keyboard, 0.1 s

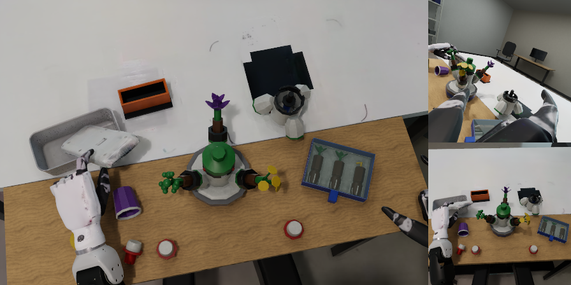R 319 785 208, -83 -5 56, 54 -33 77, 92, tips 1 72 171, 2 176 175, -12 94 122, -29 102 125, -46 105 121. L -227 895 289, 18 50 85, -38 -76 53, 38, tips -3 102 158, -3 163 162, 11 110 106, 31 106 108, 49 108 108. Camera 1005, 0 94 35, 100 0 0

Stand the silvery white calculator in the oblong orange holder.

L> d1 z5
